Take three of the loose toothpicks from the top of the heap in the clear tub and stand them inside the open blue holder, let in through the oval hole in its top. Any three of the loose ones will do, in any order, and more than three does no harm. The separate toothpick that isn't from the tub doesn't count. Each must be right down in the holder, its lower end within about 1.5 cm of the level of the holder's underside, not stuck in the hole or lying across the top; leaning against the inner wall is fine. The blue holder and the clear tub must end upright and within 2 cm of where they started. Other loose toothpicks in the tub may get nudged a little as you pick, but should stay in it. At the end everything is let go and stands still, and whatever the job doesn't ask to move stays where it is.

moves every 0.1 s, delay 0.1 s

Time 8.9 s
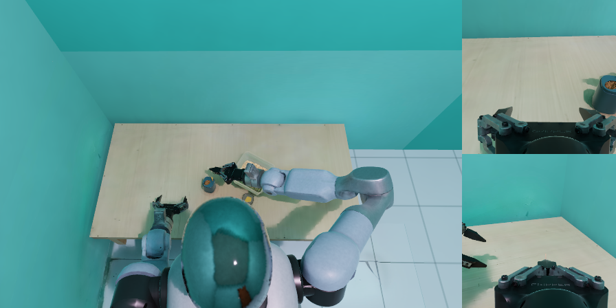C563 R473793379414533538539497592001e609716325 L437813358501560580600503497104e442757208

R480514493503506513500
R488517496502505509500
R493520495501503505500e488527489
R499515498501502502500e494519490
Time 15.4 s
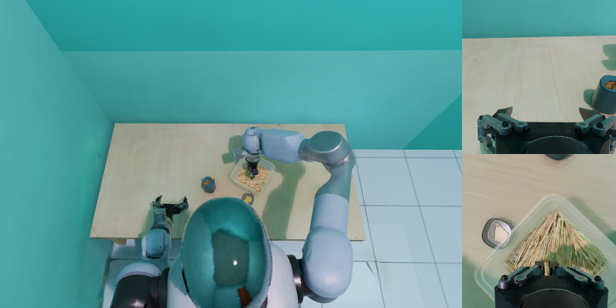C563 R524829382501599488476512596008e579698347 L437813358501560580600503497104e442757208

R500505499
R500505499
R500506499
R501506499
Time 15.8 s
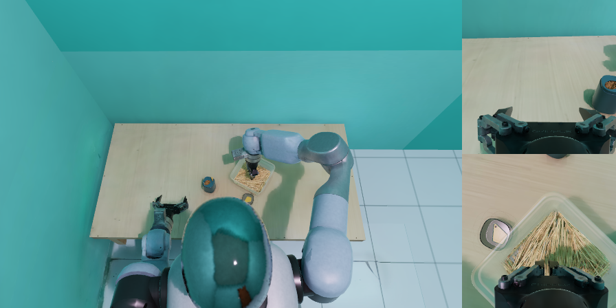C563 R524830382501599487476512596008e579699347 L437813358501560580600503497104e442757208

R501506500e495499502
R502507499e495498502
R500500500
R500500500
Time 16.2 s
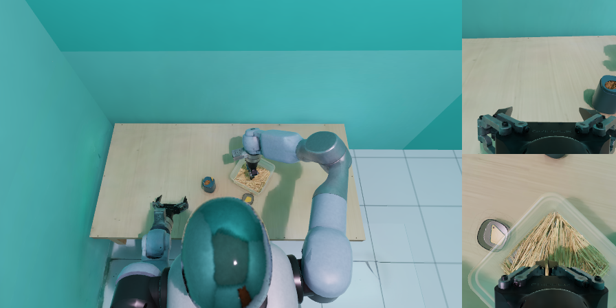C563 R524831383501599487476512596007e577698348 L437813358501560580600503497104e442757208

hold
hold
R501502498500500500495
R502503497500500500495
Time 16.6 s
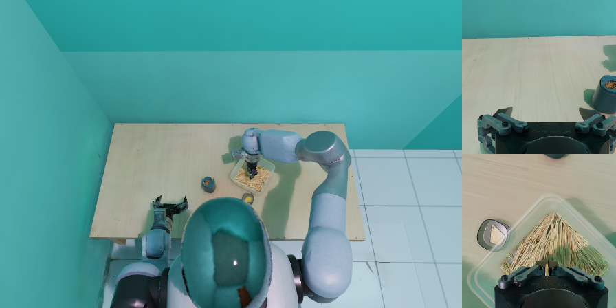C563 R524831383501599488476512596004e577698348 L437813358501560580600503497104e442757208

R502504496
R503505496500500500506
R503504496
R503504496499501500496
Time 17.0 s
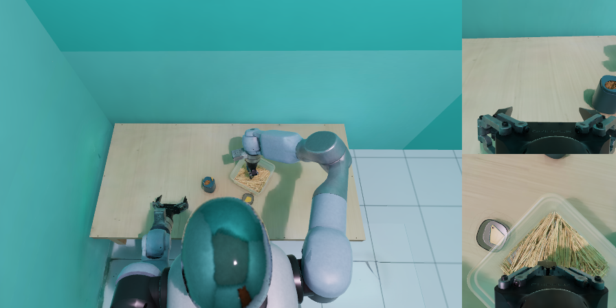C563 R524831383500599488476511596002e577698348 L437813358501560580600503497104e442757208

R503504496
R503504496
R503504496
R503504496
R503504496499500500508
R503504496
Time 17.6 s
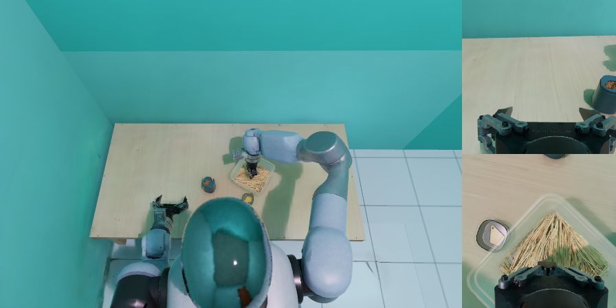C563 R524831383500599488476512596001e578698348 L437813358501560580600503497104e442757208

R502493498
R501482499
R500476502
R498475502
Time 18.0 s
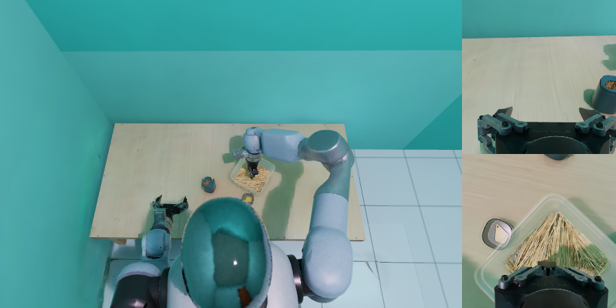C563 R524826383500599487477513596001e579695348 L437813358501560580600503497104e442757208

R498486500
R498494500e499493501
Re498496501
hold
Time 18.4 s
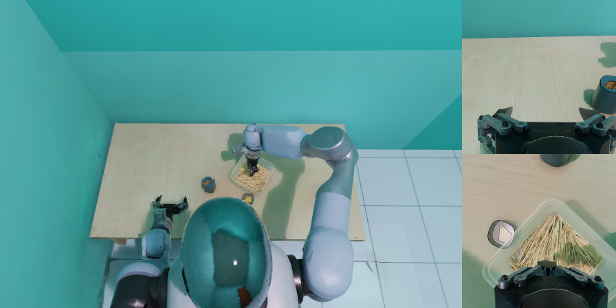C563 R524822383500599487477513596001e580692348 L437813358501560580600503497104e442757208

hold
hold
R499496500
R500492500
R500484500501501502500
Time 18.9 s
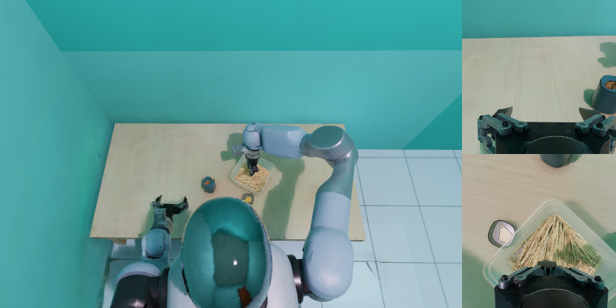C563 R524821383500599487476513596001e582690347 L437813358501560580600503497104e442757208

R501478500501503505500
R497475501502505510500
R494475501503506514500
R489478498503506516500
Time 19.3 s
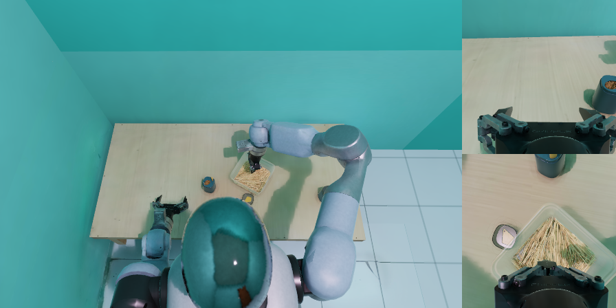C563 R523812383487599490481507598001e591687344 L437813358501560580600503497104e442757208

R483480496503507517500e533497481
R477483494503507518500e529502482
R477484494504507517500
R474485494503507517500
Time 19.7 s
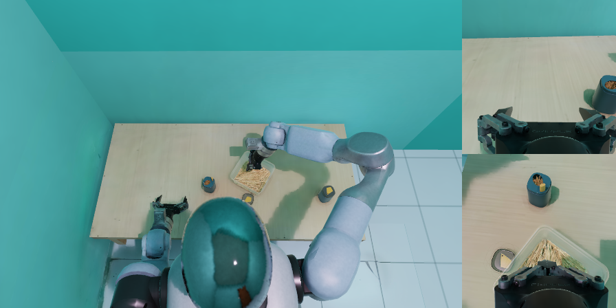C563 R515805382462592498491499600001e604687337 L437813358501560580600503497104e442757208

R473486492503507517500
R474488494503507517500
R474489493503507518500
R473490494503508518500
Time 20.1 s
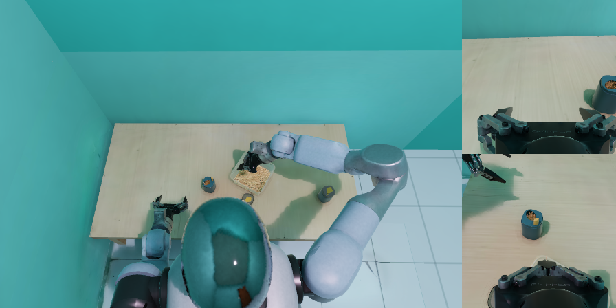C563 R504799380440579507502494600001e612692330 L437813358501560580600503497104e442757208

R474491493502508518500
R474492492503507518500
R475494494503507517500e507528484
R474496493502508517500e503531486
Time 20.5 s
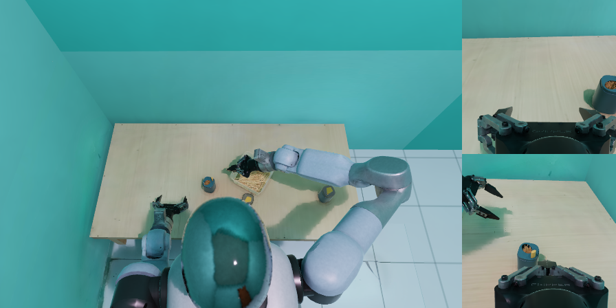C563 R493795378422561517515492599001e616701325 L437813358501560580600503497104e442757208

R474497494503508518500
R474500493503507518500
R474502494503507518500
R475503495503508517500
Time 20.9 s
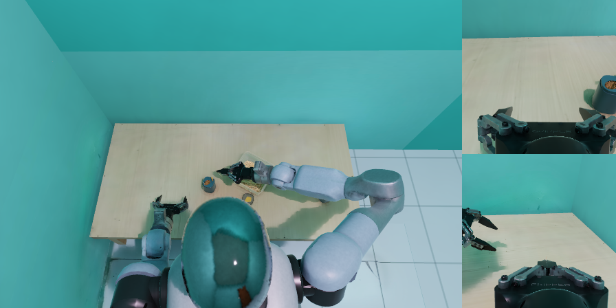C563 R482793376411536528528494596001e614713321 L437813358501560580600503497104e442757208

R476506495502508517500
R478509495502507515500
R482515496502506513500
R489517498501504509500e483535487
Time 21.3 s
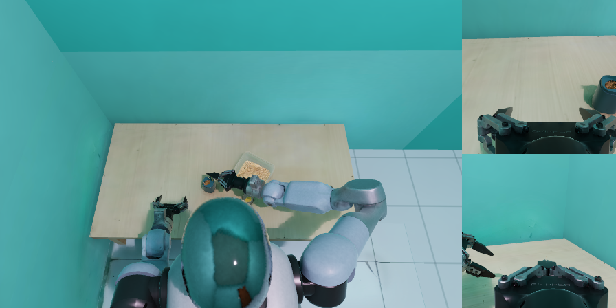C563 R472794374409514538538499592001e608727319 L437813358501560580600503497104e442757208

R494520499501503505500e487530485
R500514503501503502500
R501510501
R502504502
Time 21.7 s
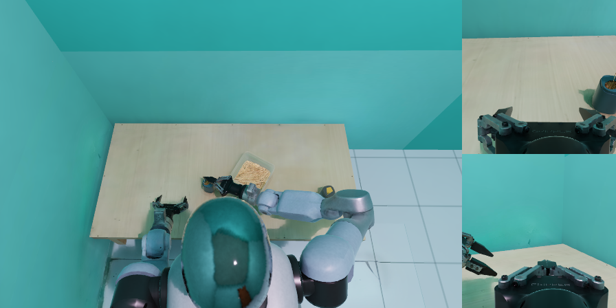C563 R470800373409510541541500591001e603735315 L437813358501560580600503497104e442757208

Re501504495
Re501504495
hold
hold
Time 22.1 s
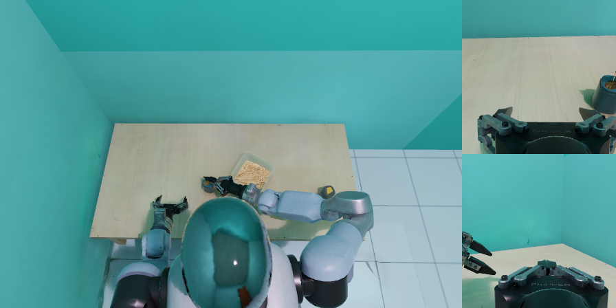C563 R470800373409510541541500591001e603736315 L437813358501560580600503497104e442757208

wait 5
R500503501501500496500
R499505501503500491500
R497508500504499490500
R496512499503499491500
